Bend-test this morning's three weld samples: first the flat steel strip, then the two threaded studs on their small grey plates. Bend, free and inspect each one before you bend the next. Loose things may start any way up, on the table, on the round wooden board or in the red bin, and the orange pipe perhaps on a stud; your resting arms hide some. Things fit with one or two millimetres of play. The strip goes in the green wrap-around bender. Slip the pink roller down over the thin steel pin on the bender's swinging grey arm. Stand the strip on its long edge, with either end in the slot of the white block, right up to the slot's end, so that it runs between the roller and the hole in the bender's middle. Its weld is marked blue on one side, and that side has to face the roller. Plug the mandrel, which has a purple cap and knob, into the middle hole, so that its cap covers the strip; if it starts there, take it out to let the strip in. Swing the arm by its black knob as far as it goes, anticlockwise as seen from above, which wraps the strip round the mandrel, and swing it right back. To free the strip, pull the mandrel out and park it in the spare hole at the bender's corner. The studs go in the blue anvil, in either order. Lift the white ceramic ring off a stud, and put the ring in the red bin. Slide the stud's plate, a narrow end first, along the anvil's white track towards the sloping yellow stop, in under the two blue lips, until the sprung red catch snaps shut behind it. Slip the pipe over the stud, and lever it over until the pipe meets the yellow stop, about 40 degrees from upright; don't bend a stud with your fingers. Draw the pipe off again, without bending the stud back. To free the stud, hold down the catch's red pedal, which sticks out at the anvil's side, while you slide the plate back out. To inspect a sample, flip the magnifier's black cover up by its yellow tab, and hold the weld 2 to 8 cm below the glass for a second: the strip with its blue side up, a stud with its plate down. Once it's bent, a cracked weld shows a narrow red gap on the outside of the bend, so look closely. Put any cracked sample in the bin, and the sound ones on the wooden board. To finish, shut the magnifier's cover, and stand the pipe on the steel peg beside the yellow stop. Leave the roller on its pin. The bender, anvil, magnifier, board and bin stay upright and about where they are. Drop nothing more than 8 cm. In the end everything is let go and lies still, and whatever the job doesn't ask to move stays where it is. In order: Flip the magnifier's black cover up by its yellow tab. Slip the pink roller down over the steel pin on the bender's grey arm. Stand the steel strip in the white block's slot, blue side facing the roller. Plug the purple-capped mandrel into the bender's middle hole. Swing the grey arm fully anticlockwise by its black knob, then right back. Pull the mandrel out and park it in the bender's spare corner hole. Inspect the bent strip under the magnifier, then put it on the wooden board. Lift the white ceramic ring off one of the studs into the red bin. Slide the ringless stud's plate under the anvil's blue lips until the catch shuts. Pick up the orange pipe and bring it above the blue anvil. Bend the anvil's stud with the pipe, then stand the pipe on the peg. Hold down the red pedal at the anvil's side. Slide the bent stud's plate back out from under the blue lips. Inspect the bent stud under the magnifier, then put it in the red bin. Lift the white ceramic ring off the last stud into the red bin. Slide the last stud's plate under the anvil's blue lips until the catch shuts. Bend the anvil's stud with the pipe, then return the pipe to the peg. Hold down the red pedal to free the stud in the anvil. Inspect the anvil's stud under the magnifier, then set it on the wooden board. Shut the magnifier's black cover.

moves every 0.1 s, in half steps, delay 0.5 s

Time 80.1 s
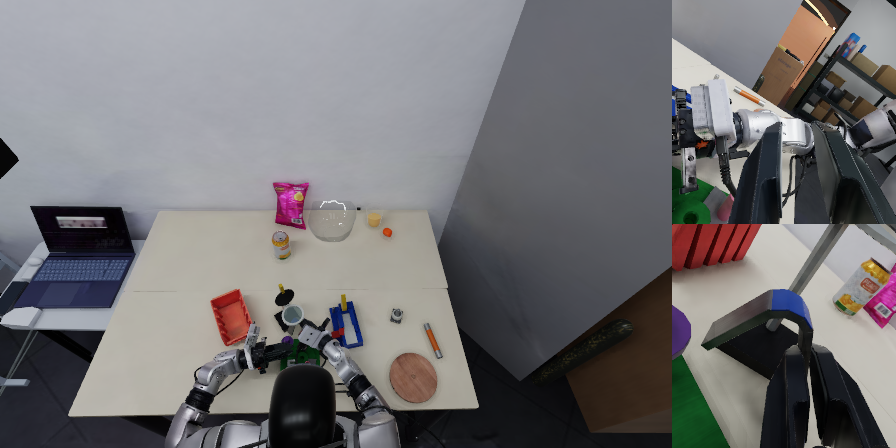C549 R479757375430521569552448568004e537745303 L477728340598487518507444417018e417730288

R555490484497490480496
R554488483496488481496
R565488477494486475496
R561488485496490478496
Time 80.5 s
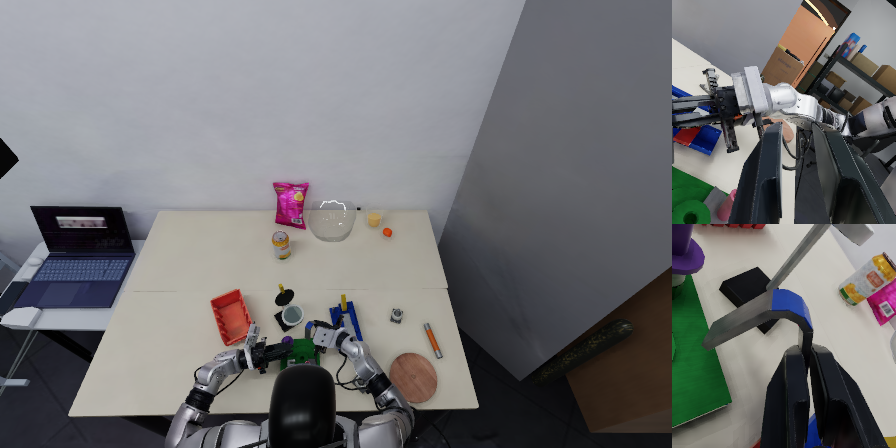C549 R490755370428536559531441574004e550741303 L477728340598487518507444417018e417730288

R557488483497488480496
R567488480497484475496
R562488487497490480496
R561488485497488480496
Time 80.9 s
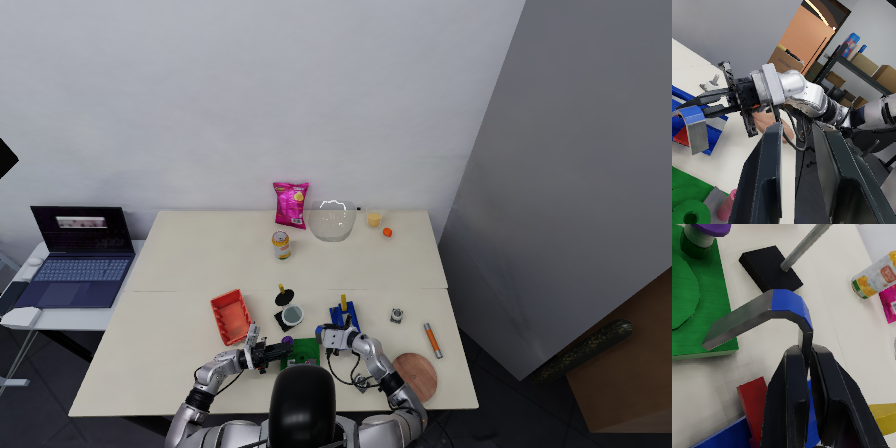C549 R501754367430549552514438577004e557736302 L477728340598487518507444417018e417730288

R573490481497488475496
R565492487498492477496
R564492486497490480496
R574492483497486475496
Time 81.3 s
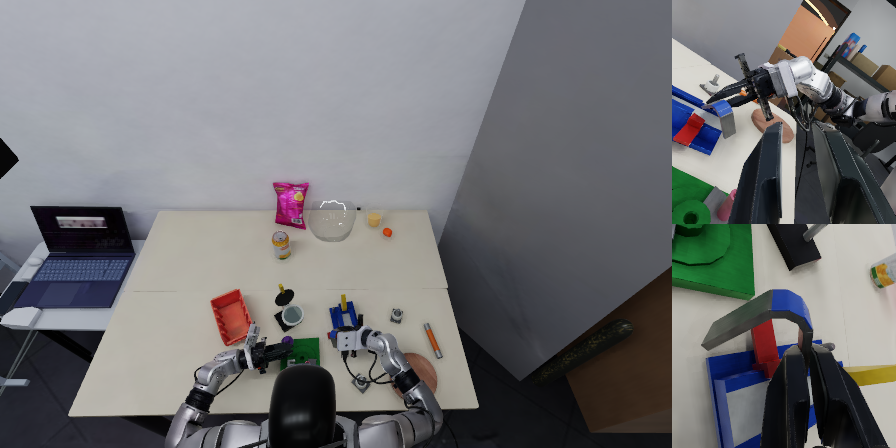C549 R510753363433559545499438579004e563730301 L477728340598487518507444417018e417730288

R566490489497492480496
R565490487498490477496
R574492483497488472496
R565494490499492478496
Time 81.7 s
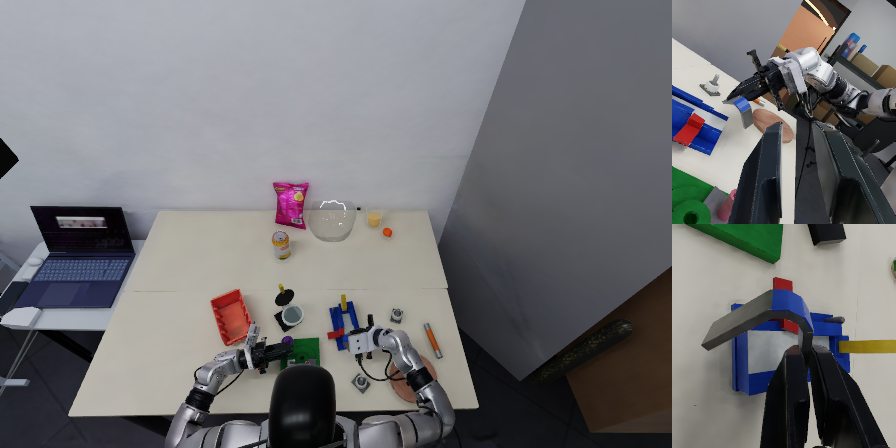C549 R519752360438569538483441579004e568724299 L477728340598487518507444417018e417730288

R562492490499490478496 L521516495508508511500
R574494486498488474496 L543532491517516523500
R590496481498484464496 L559542486522520531540
R590498481500484463496 L563548484522522533540
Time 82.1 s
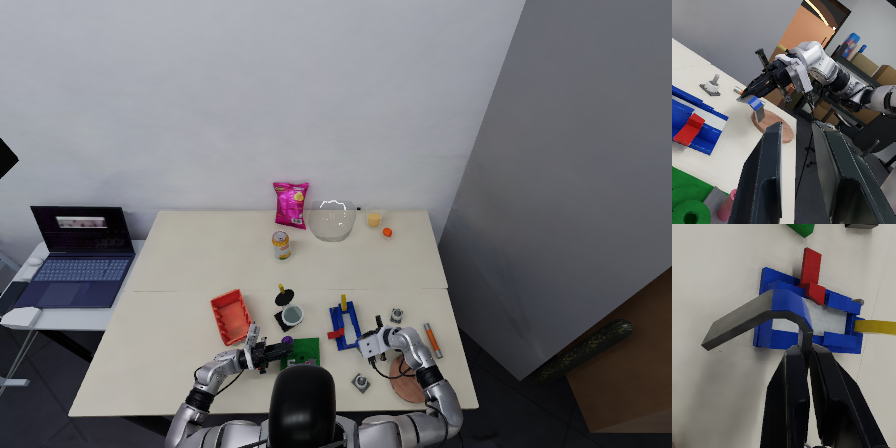C549 R531752356448580530465448577004e571718298 L477728340598487518507444417018e417730289

R589502482499482461496 L563548481522522533526
R589506482498482460496 L563548481522522533507
R587510481498484460496 L562550480522522533500
R586514479498484460496 L561550482522522533500
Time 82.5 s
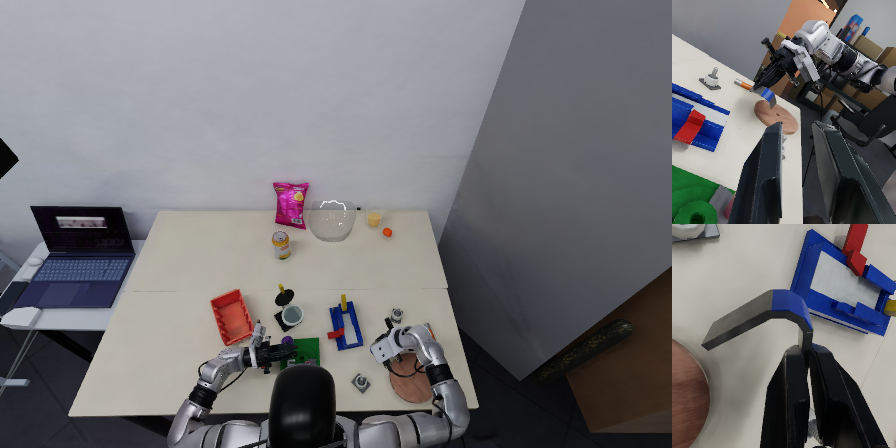C549 R540752353456586525452454575004e573714297 L481731340599494512507451413025e418730291

R583518481498484460496 L561552482522522533500
R581520483498484460496 L561552482522522533500
R578524485498484460496 L560554481522522533500
R574526486499484458496 L560554481523522535500
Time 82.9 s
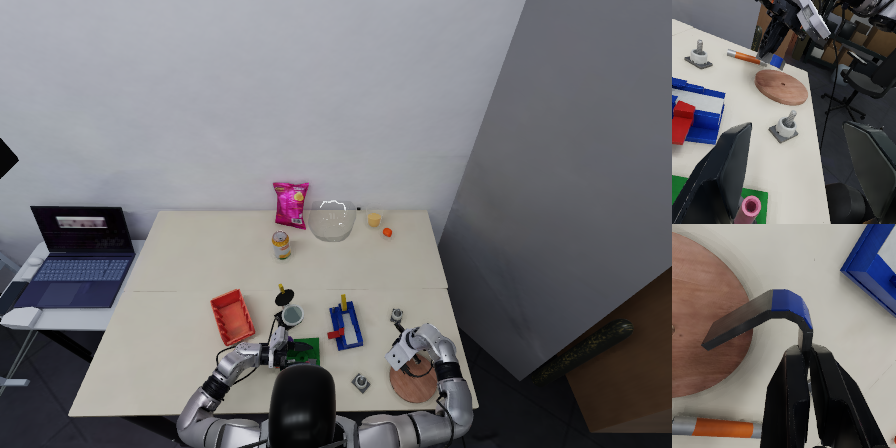C549 R553754349473594519433468567004e573710297 L491738338599513500505465406058e421731298

R555528490500490470496 L557554483522520533500
R535526494500498483496 L549548486518518529500
R523520501501502492496 L539542492515514524500
R522514499501506494496 L531534492513512521500
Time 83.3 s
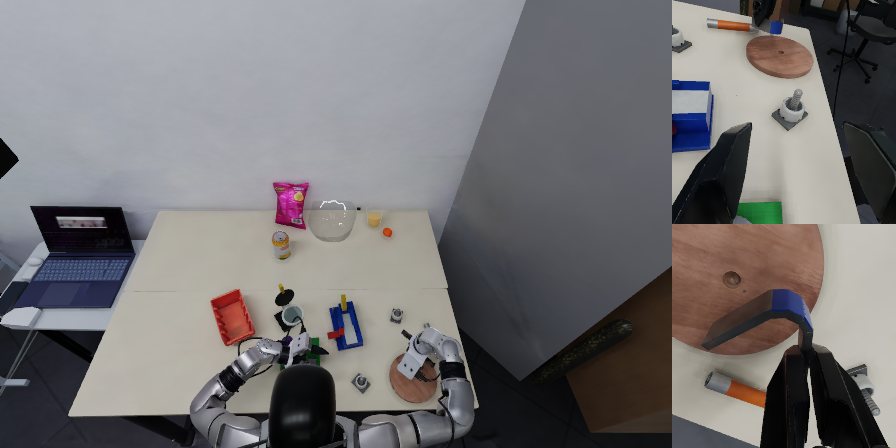C549 R565758346493599514419486557004e573709297 L502746335594533491497480402058e427732307

R520512497502506496496 L525526494512508516500
R519510499500506497496 L521520495509506513500
R518504501502506496496 L518516497507506510500
R518502501500508497496 L518512497506506508500
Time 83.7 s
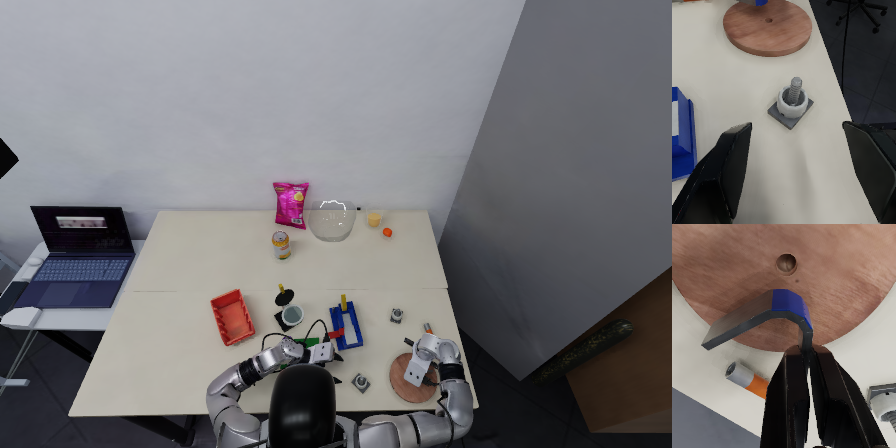C549 R571764344506599513413498549004e573711297 L512754333585550485488491401058e435731315

R517502500500508497496 L516510498508506507500
R516504498500506497496 L516510498508506507500
R517502500503506498496 L518510497508506507500
R516500498502506499496 L513506498506504505500
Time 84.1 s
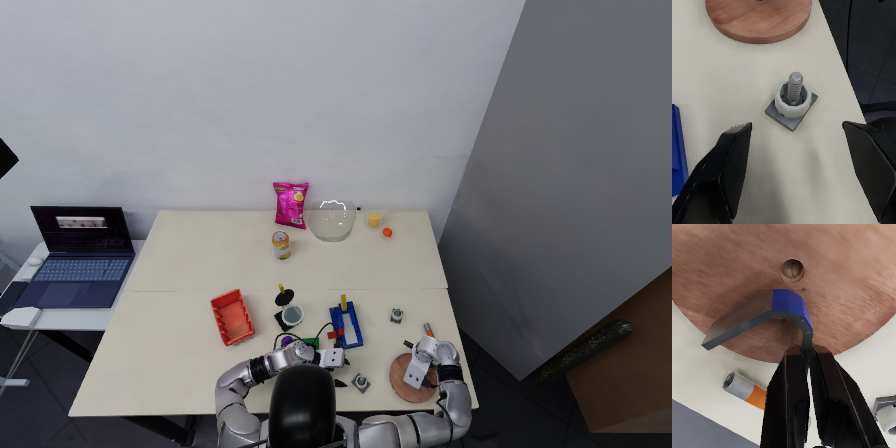C549 R571767344506599513413499548004e573713297 L516759332579559484484495401058e439731318

R516498498500506497496 L507502500
R516498498500508497496 L504498499
R516498498500508497496 L507496500
R515498497500506497496 L507496500
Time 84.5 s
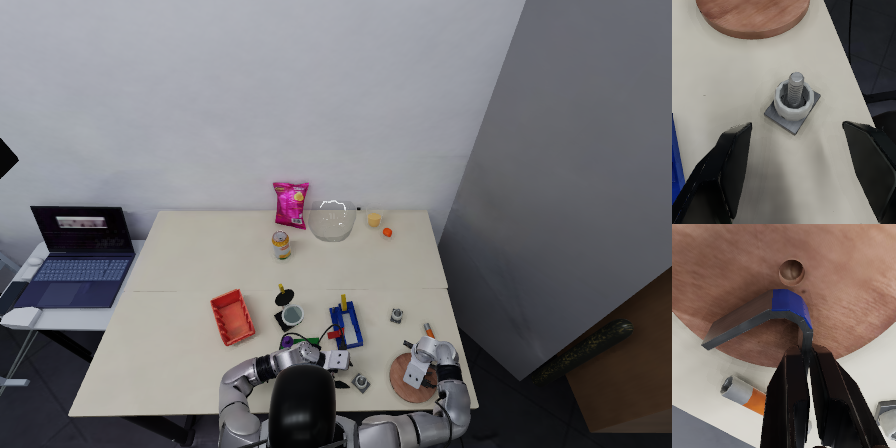C549 R571769344506599514413499549004e573713297 L518761331576563484481498402058e442731320

R515498497500506497496 L507496500
R513498498 L504496499
R510498497
R509498499
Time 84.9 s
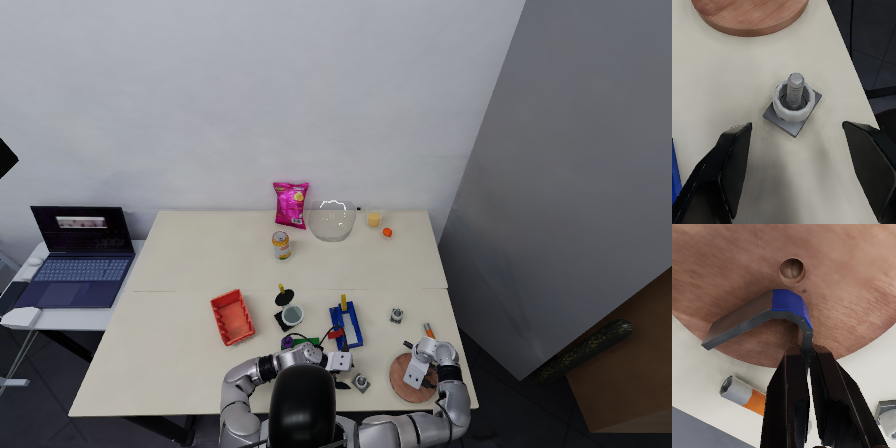C549 R572769344506599514413499549004e573713297 L519762331575564484481498402058e443731320

R506498498
hold
hold
hold
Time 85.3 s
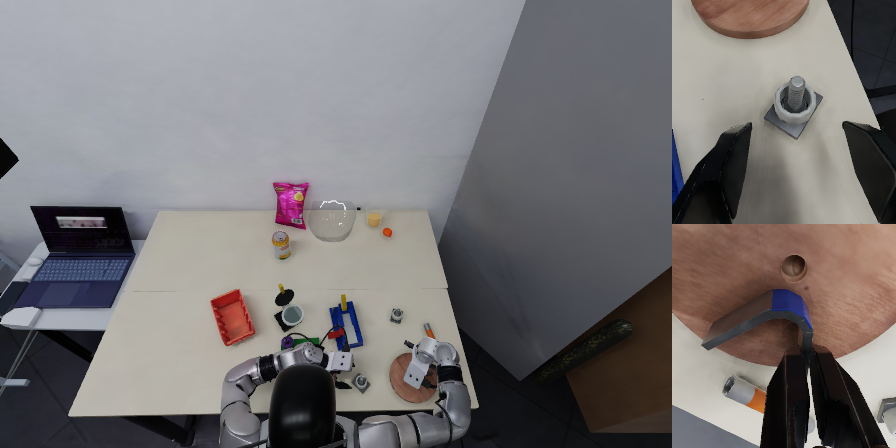C549 R572769344507599515414499551004e573713297 L519762331575565484480499402058e444731320

hold
L516516495499506498500
L530534490499510498500
L536540491498510501500
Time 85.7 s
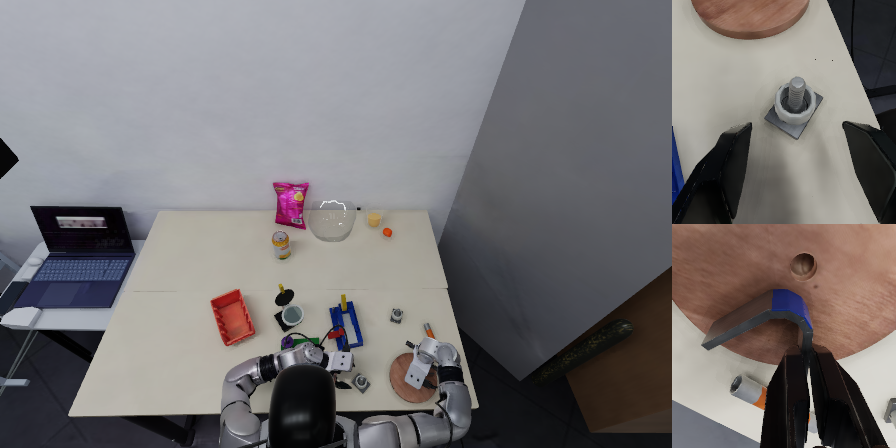C549 R573769344508599514414499551004e573713297 L519761331575565484480499402058e445731321

L530540493500506503500
L524532495
L519526496
L509516499
L502510499
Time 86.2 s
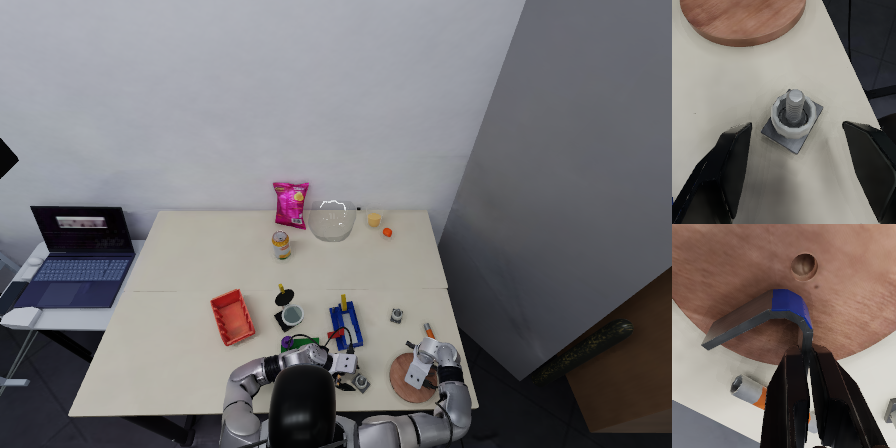C549 R573769344508599514414500551004e573713297 L523764330575564481476499403058e447732321

L499506498497500500460
L499504498497500500460
L499504498497500500460
L499504496497500500468
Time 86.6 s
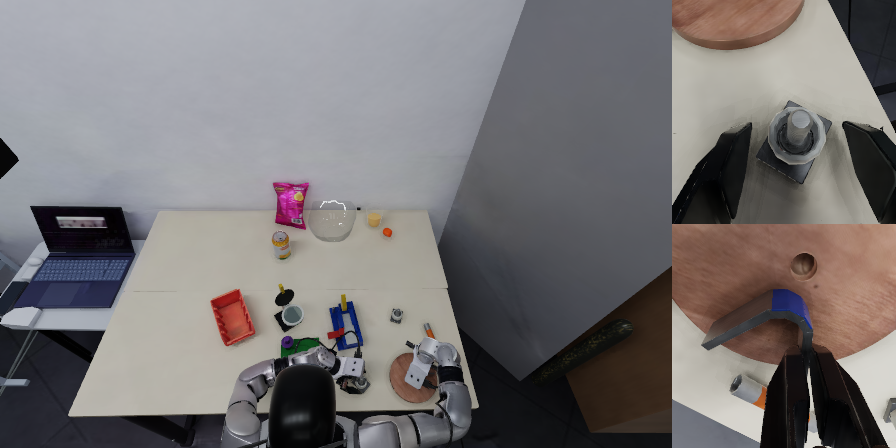C549 R573769344508599514414499551004e573713297 L528769329574564480474499403058e452733321

L499504496498500501468
L499504498498500501468
L499486498
L499470498
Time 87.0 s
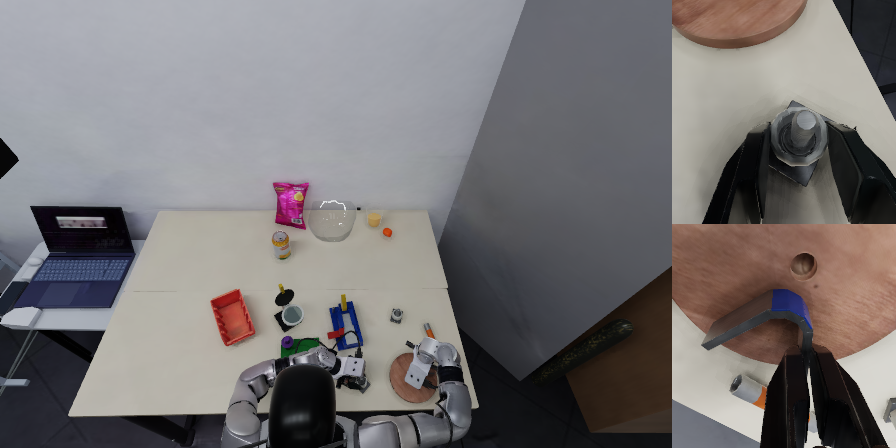C549 R573769344508599514414499551004e573713297 L528769330574564480475500403034e452733320

L499454498
L503446500
L502446499
L500446500
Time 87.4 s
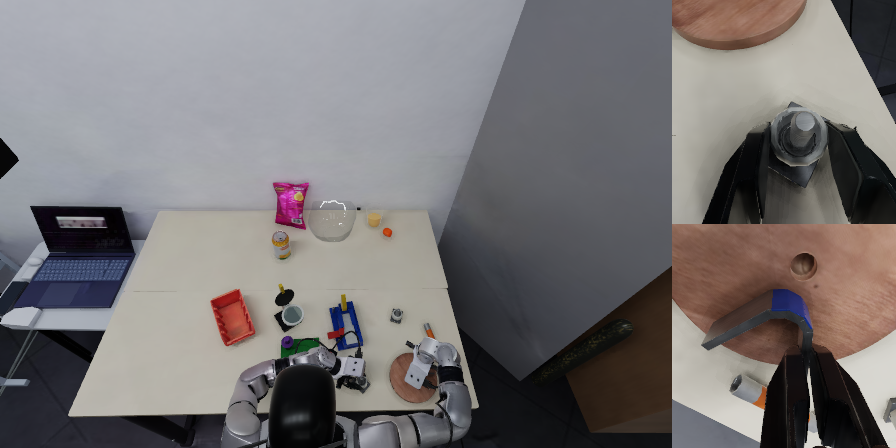C549 R573769344508599514414499551004e573713297 L528769330574564480474499403034e452733321

L500446500
L501446502
L472454498502496499490
L443460497500494500490
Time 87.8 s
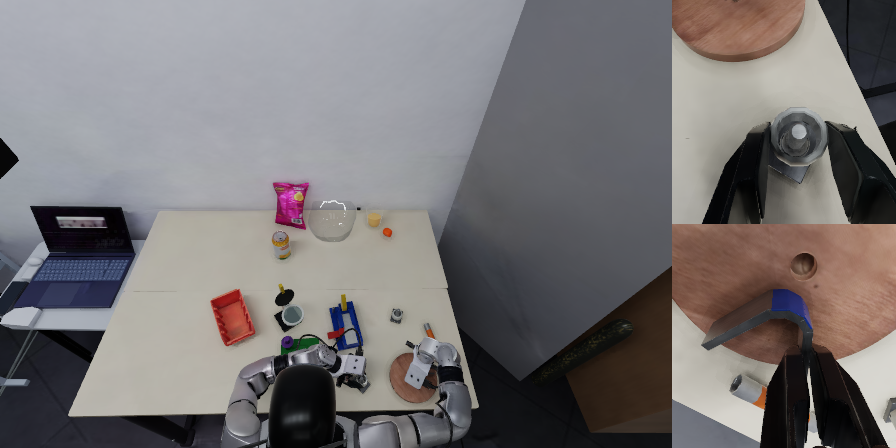C549 R573769344508599514414499551004e573713297 L528763329573565480474499403034e452731322

L436468494
R500500500500500500515 L438472496500494500490
R500500500500500500515 L432474502500492500490
R500500500498500501510 L425474506501490502490
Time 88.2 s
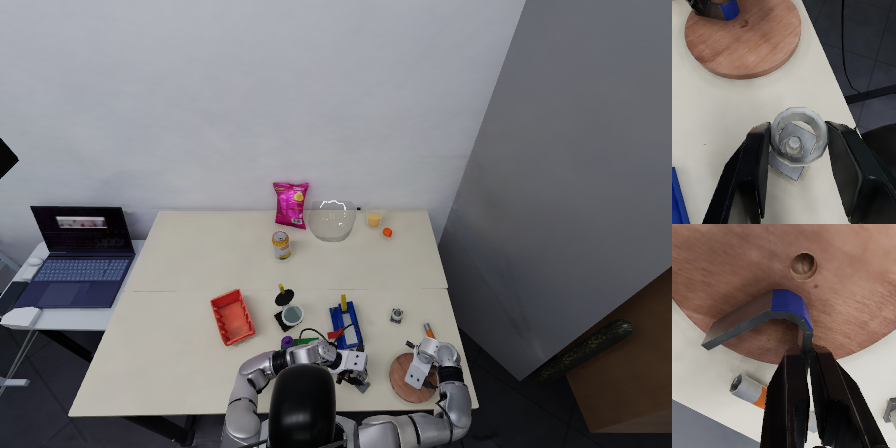C549 R573769344508599514414499551004e573713297 L526754329573565480475499403034e450728324

L451478504502494499490
L452480505502494499490
L442484513501490502490
L425482520502486503490e445486466
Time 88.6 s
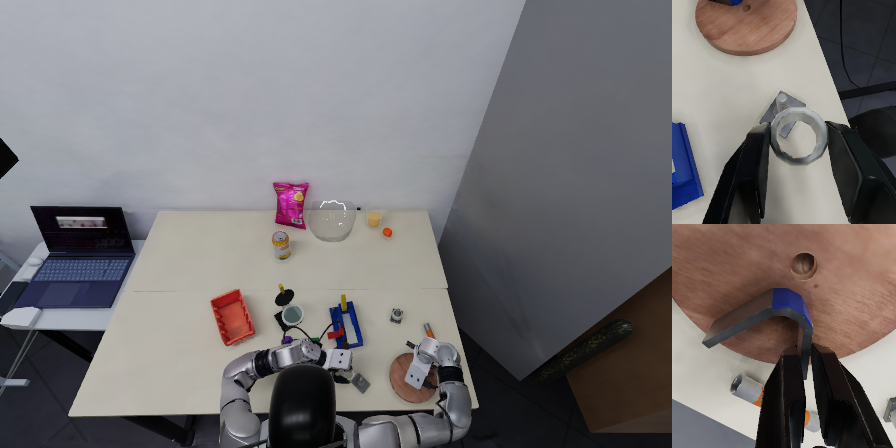C549 R573769344508599514414500551012e573713297 L515751329573566484479499402034e442726323

L453482510502492499490e467492475
R496484498 L450484517503490500490
R495468496 L438486528505486504490
R491456494 L424486531504484505490
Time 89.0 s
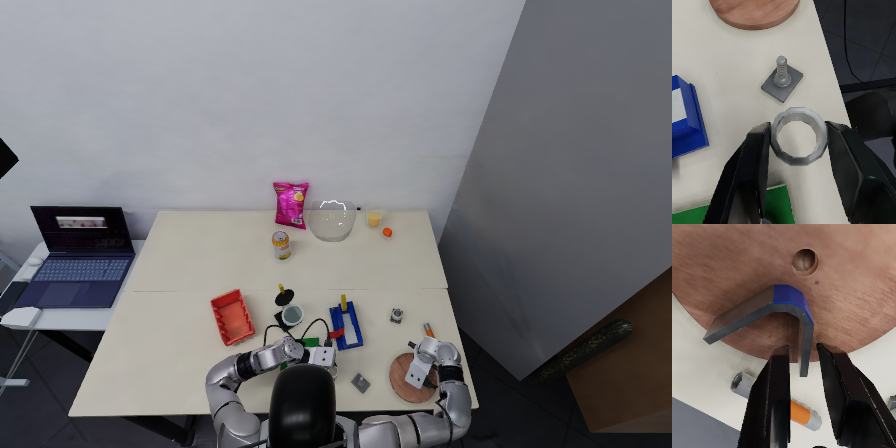C549 R574768344508599514414500551018e573713297 L502749331572569489487498401034e432724318

R492470499 L451486521504490502490
R486476505503504508500 L451486524504490502490
R484476512505510511500 L440488529504486502490
R483470517508514514500 L421490538505480506490
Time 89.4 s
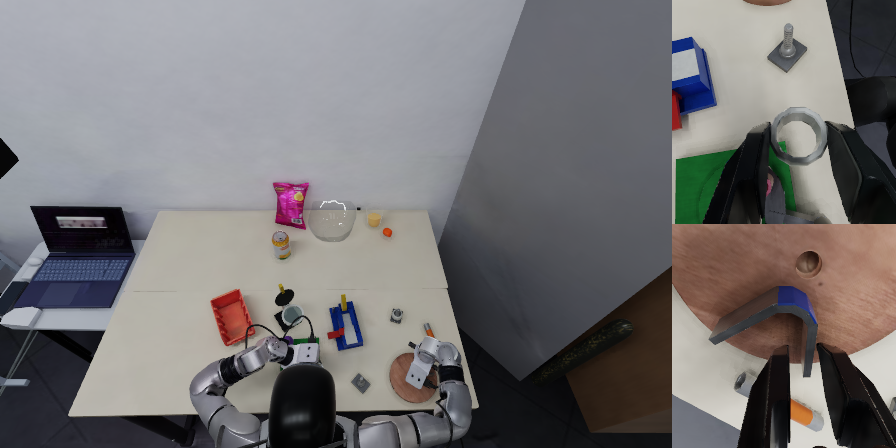C549 R574766343509599513414501551018e573712297 L491747333571570494494497400034e424721313

R486478515505510511500 L447490529507486502490
R483480517505512514500 L448490531505486504490
R480482517505518516500 L437490536506482505490
R474482519505522521500 L420490543506478508490
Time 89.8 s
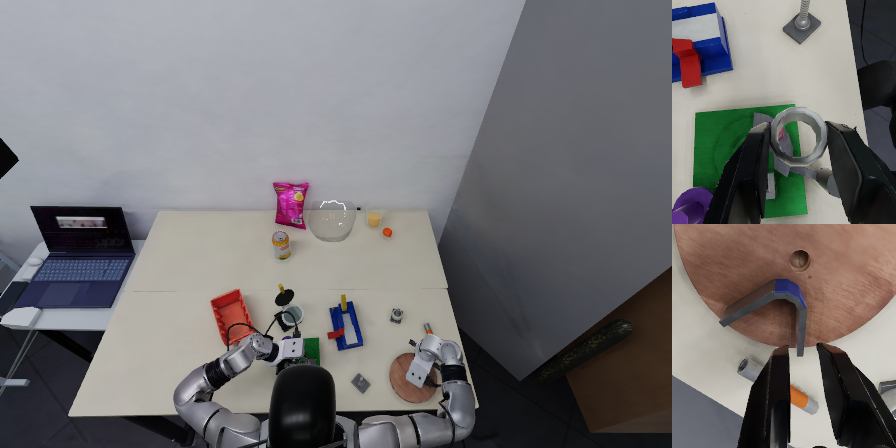C549 R573762343507599513415499552018e574709296 L483746336570572497499497400034e419718308

R479488513503514515500 L445490533506484505490
R475488511502514516516 L443492534506482505490
R469486512503516520516 L434494538506480508490
R463484514503518525508 L417494546505474511490
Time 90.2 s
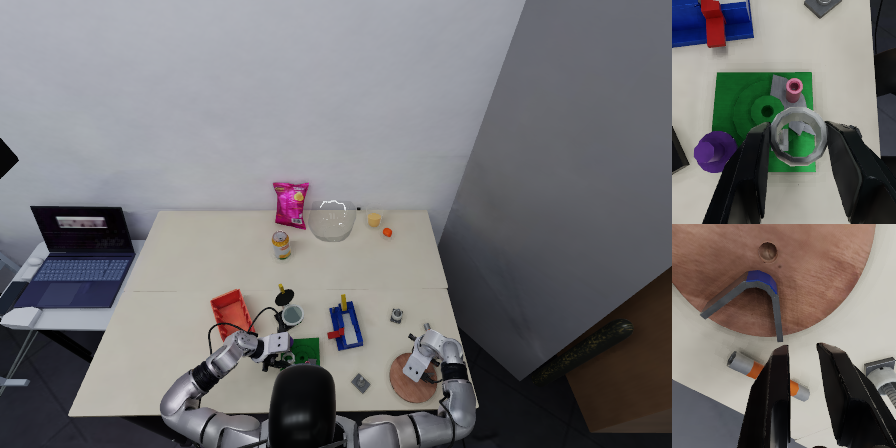C549 R570758346500599517420490559018e574708296 L471746341567574505510498401034e415714302

R473486510503512518500 L442492535506482508490
R472488506501514519500 L440496536504478509490
R465488503498516521500 L434496541504474509490
R464486504498518524500 L421498545504470512490
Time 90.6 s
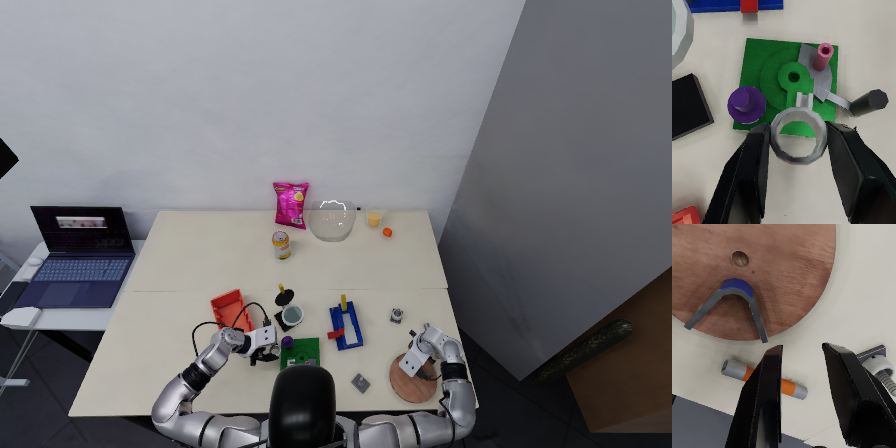C549 R567757347495598517427485566028e574708297 L462746345564576512519499402034e413711299

R457484502497520527500 L421500548505468514490
R453486497495524531500e505488489 L419500552505464516490
R460488497496518525500e503486490 L435500543505470514490
R458490493493520528500 L437504543503466515490
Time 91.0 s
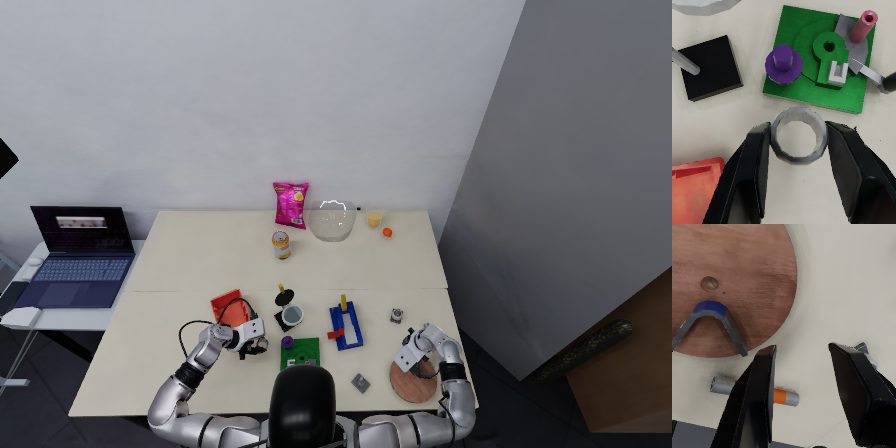C549 R561755349484597519437476573033e574709296 L451746352558579521533501405034e412709298

R449494488488522531500 L435506547505462516490
R444492481485524533500 L436508552504456519490
R444488481486526535500 L440512546504454519490
R445492476483524535500 L451512545504454519490
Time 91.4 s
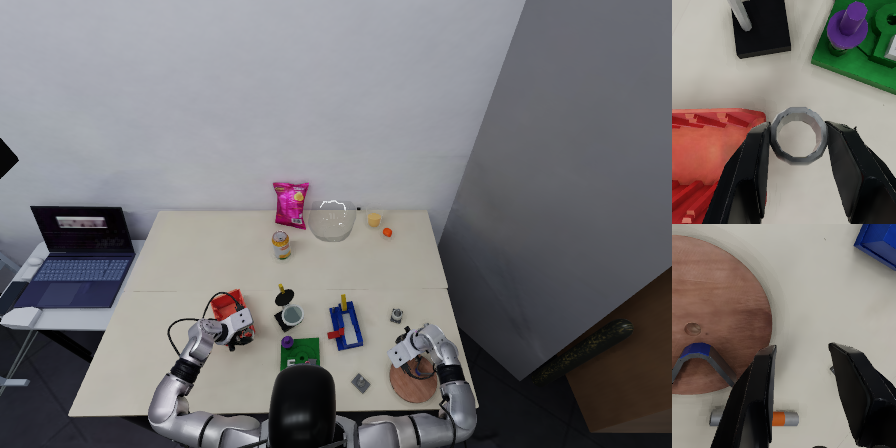C549 R554752349473594519450469581033e574708295 L440747359547582531549505413034e413709300

R446494473480524534500 L459512542504452519490
R449496471476520532500 L468518531502464516490
R451500467475520531500 L473526517502474513490
R457504465474518529500 L477528509503486508490
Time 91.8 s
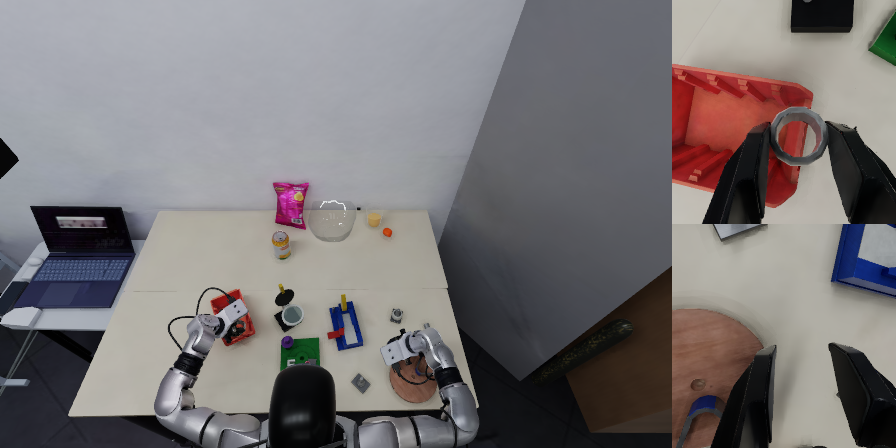C549 R546753345458590515468470590033e575707293 L432749367532585541566511425034e415711304

R462506466476514525500 L483526507504492505490
R470504472480512520500 L484516509505494504490
R481502484489506513500 L487504509505496504490
R485504486490506510500 L488502507505498504490
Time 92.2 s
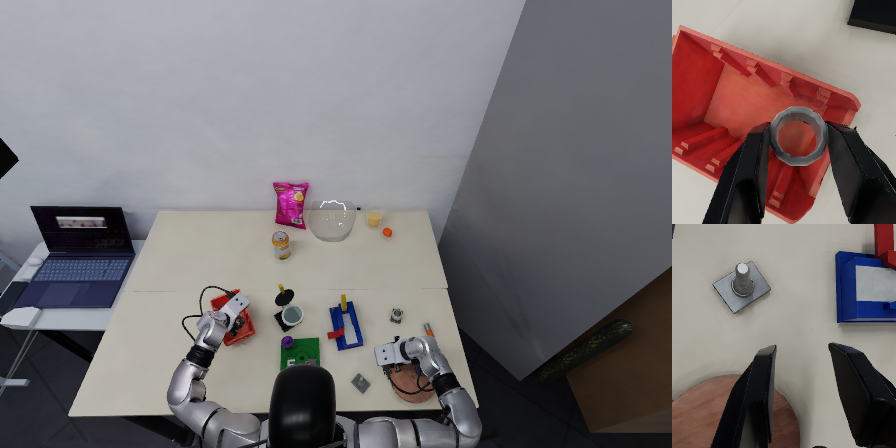C549 R538753340445583510483477596033e575707290 L429753372518587546578517439034e418714309

R487504485490504510500 L488502507505498504490
R487506482490504510500 L490504507
R487506482490504510500 L489502508504498502490
R488506484490504510500 L488502507
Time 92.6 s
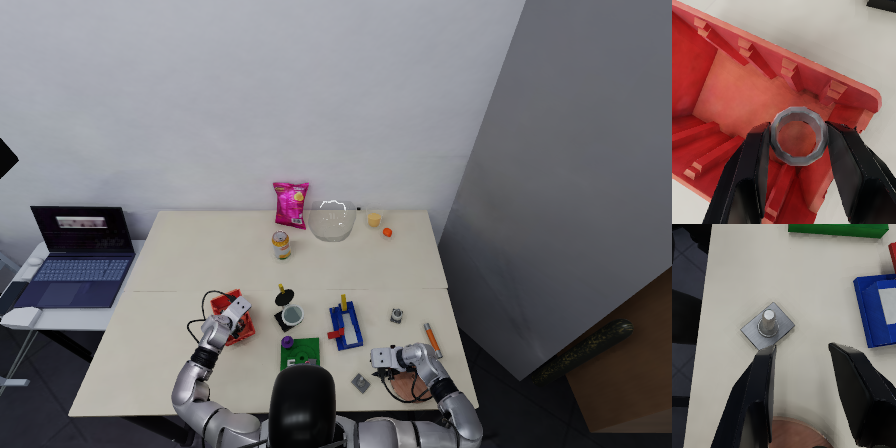C549 R532754334436576504494490599033e575708288 L428760372514588546580517442034e419717309

R487504485489504508500 L488502507
R488506484489504508500 L489502505
R492504489492502506500 L489498505505498504490
R494502495 L489496505505498504490
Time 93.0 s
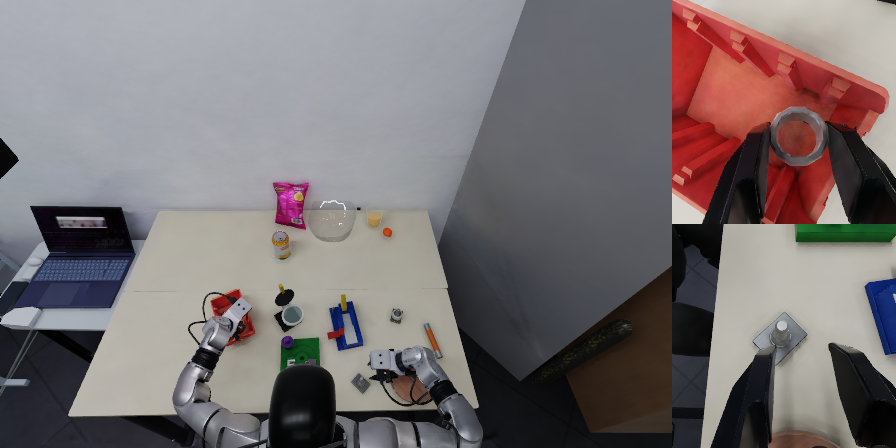C549 R530755331432574501497495600033e575708288 L428762372514588546580518442034e419718309

R495500496 L490492507
L493488508
L493488508
L492490506
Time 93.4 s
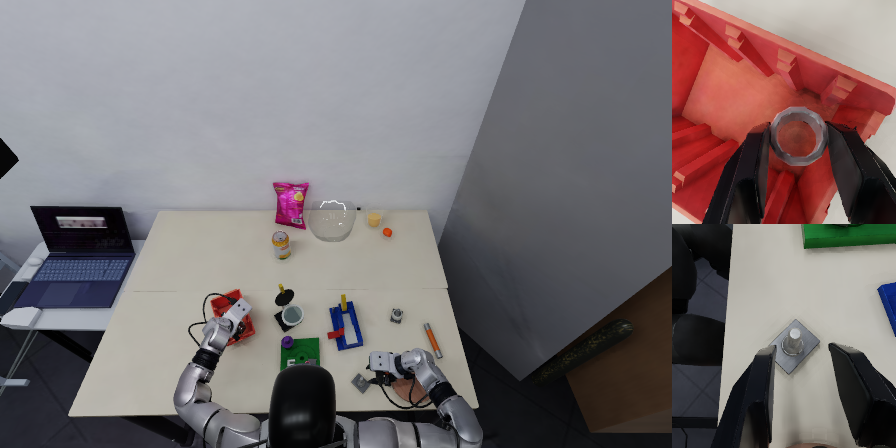C549 R529756330430572499499500600033e575709287 L428763372514588546580517442034e419719308

L491492504
L494494505
L495496504
L497496502
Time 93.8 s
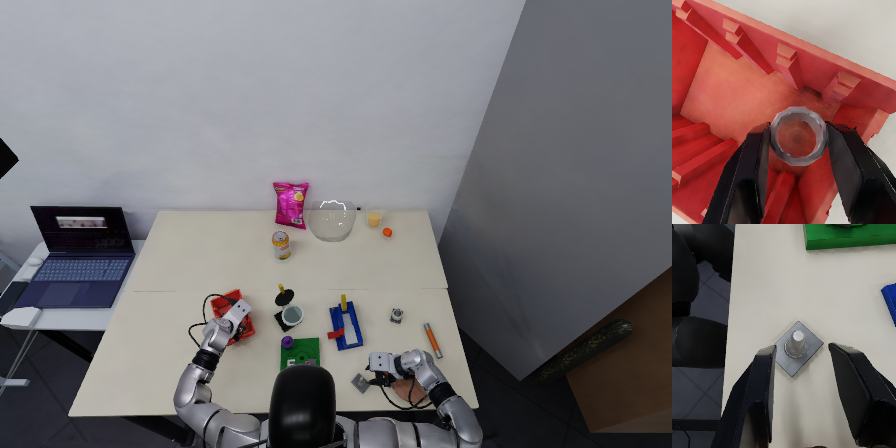C549 R529756329430571498499501600033e575709287 L428764372514587547580518442034e419719308

hold
hold
hold
hold
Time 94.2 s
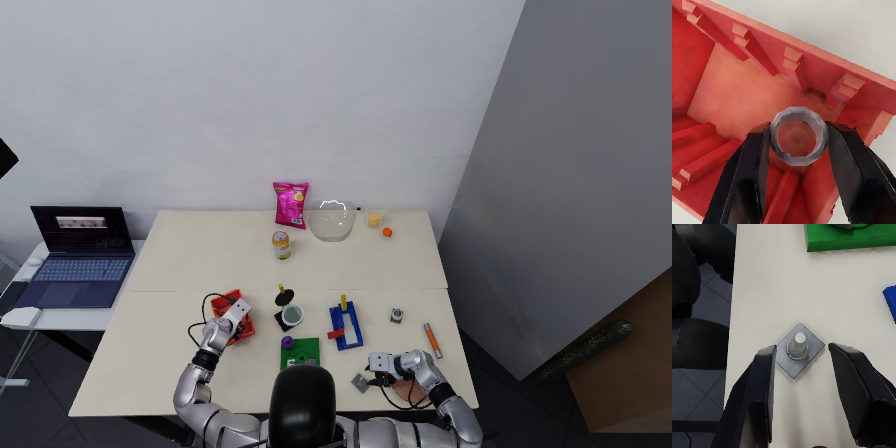C549 R528756329429571498499502600033e575709287 L427763373513587548580519443034e419719308

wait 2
R494518502 L499500498500500500514
R487536502500498500500 L499500498500500500510
R488546501 L500500500500500500507
R492546499
R494536499 L502486499
R496528501 L502472496
R500518500 L502460496
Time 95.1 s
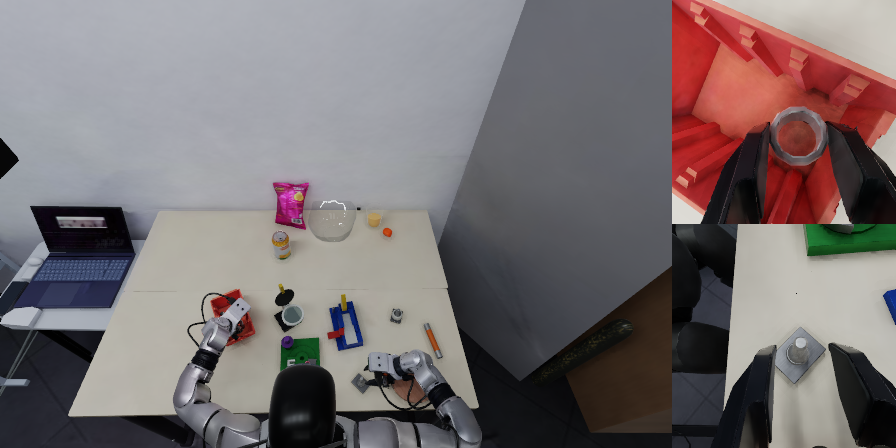C549 R527757329428569498499502600033e575711287 L427762373513587548580520443039e419719308

R500510500 L505456496
R503504500502498496466 L506472495
R501504502503498498466 L505492494
R501502502502498499481 L506502495
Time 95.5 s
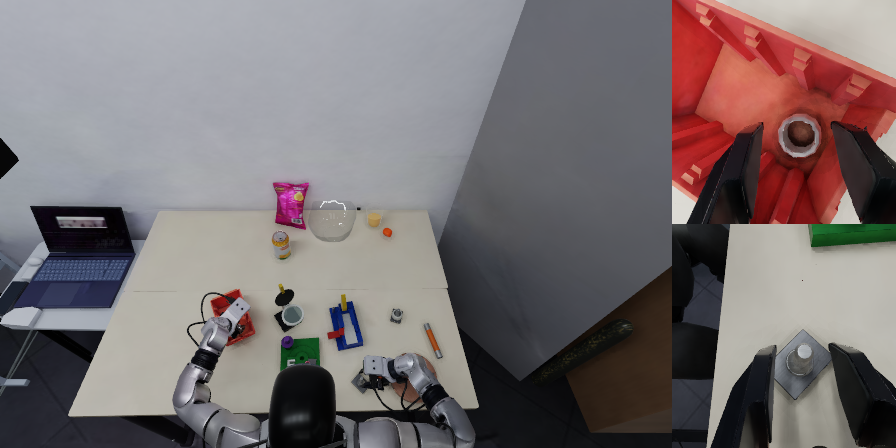C549 R524764329428569497498502600033e574716288 L426760373511587549580521444043e419718308

R501502502500498497490 L505502496
R500502500500500497490 L503502498
R502502499502500499490 L503502498
R502482499
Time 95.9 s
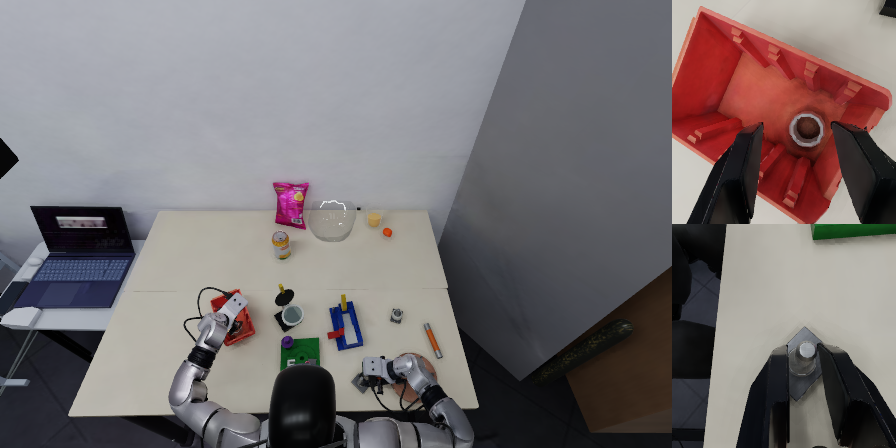C549 R524765329428570498499502600010e573717288 L426754373511586549580522444043e418715308

R502462499
R495444511500510503490
R488438524503522508490
R485440543503534510490
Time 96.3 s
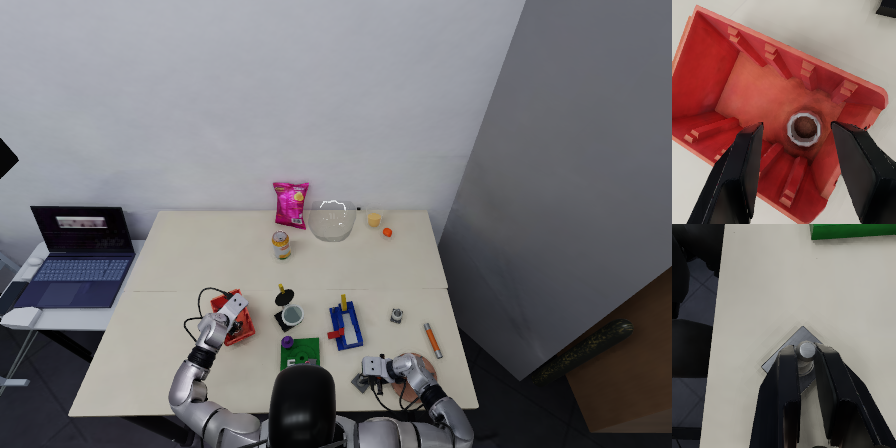C549 R524765329429570498498501600011e574717289 L426754373512586549580521444043e418715308

R483442557505538511490
R482450570504540509490
R484458576502538506490
R489472555498528504490
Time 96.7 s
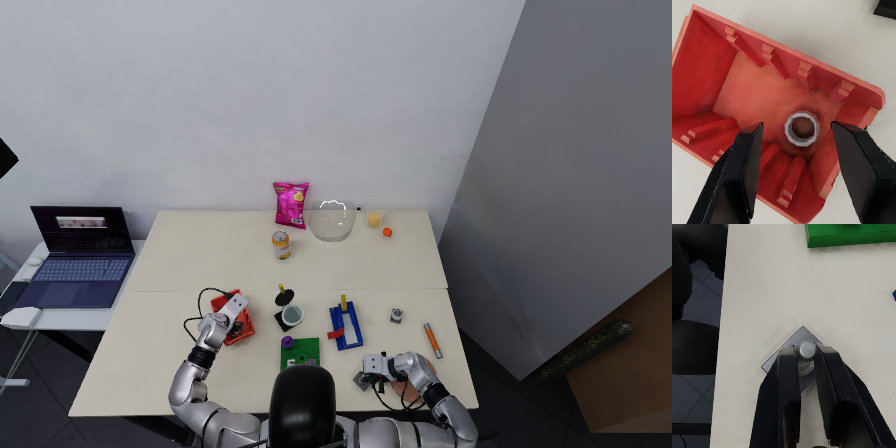C549 R525758331429571502503500600011e574713289 L426755373512587548580520443043e418715308

R491490549492526503490
R494500549494526502490
R491498551496526501490
R497502537494520499490
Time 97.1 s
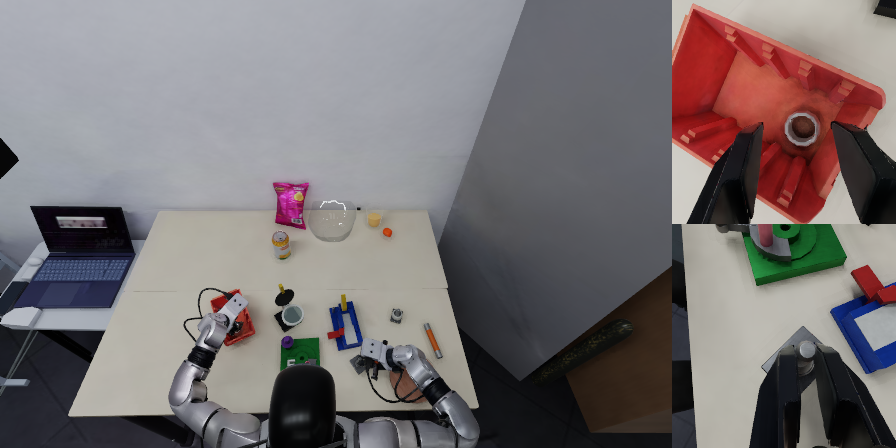C549 R522749343429567521526496597011e574711291 L426755373512587548580520443043e418715308

R497508527496516498490
R498514521496514498490
R497514520496512498490
R497510520498512497490
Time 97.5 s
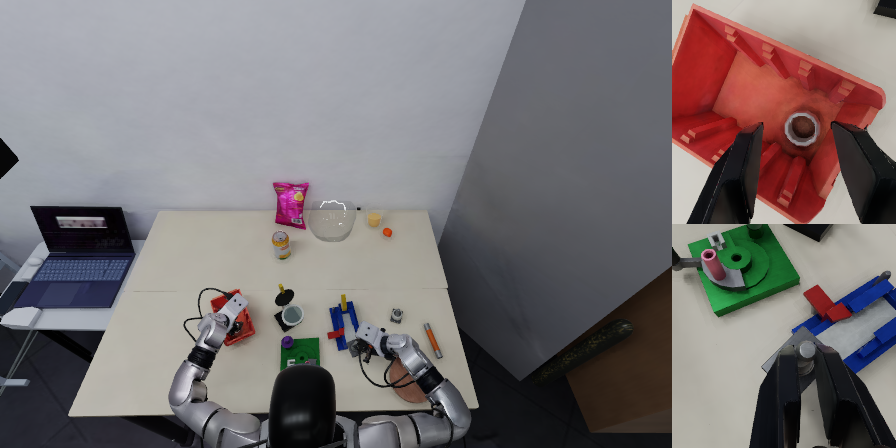C549 R519748352432567530540499592011e572714298 L426755373512587548580520443043e418715308

R497508517499510498490
R496508515499508498490
R496506515499508498490
R496504515502508499490
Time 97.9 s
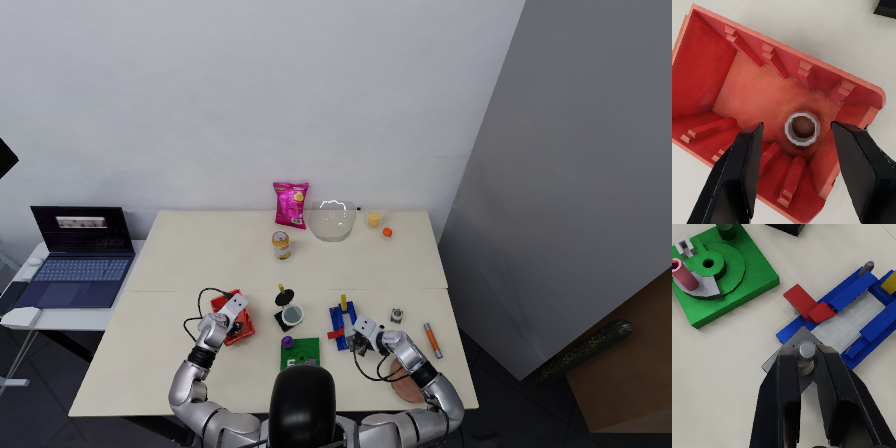C549 R519750356436569534547501588011e570716302 L426755373512587548580520443043e418715308

R498500511
R498496507
R498494504
R495494504
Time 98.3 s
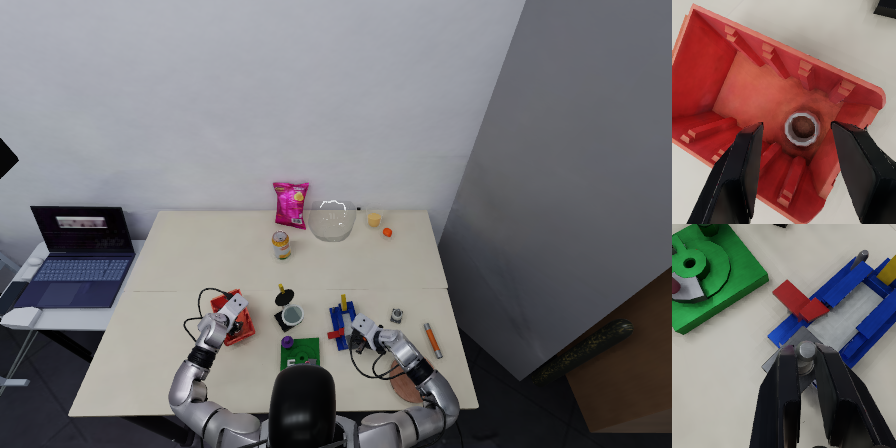C549 R519753358440571535552502585011e569718303 L426755373512587548580520443043e418715308

R495494504
R495494504
R497494502
R497494502
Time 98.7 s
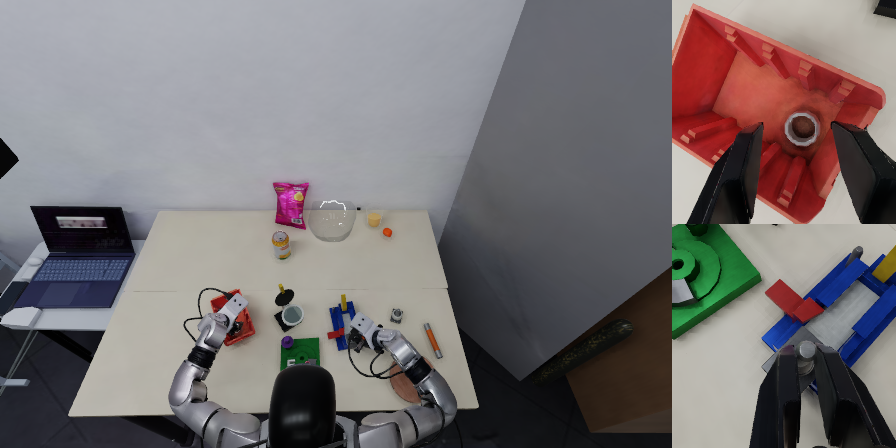C549 R519754359441572537554501584011e568719304 L426755373512587548580520443043e418715308

R497494502
R498494504
R498496501
hold
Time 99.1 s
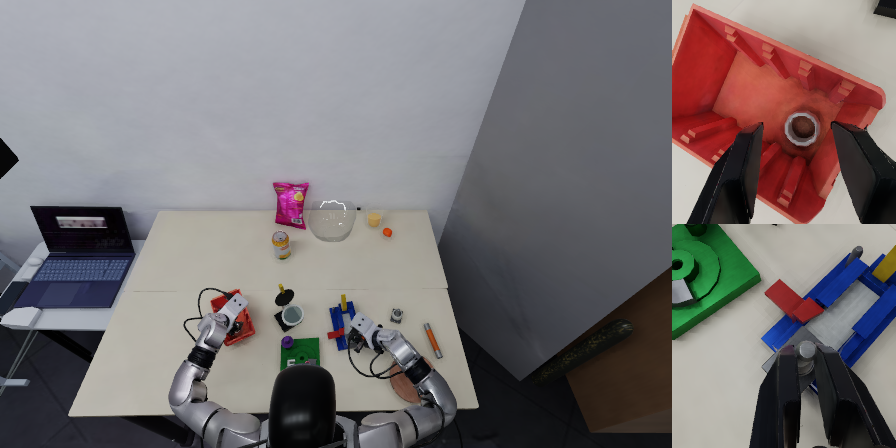C549 R519754359441572537554501584011e568719304 L426755373512587548580520443043e418715308

hold
hold
hold
R502508499
R503514498
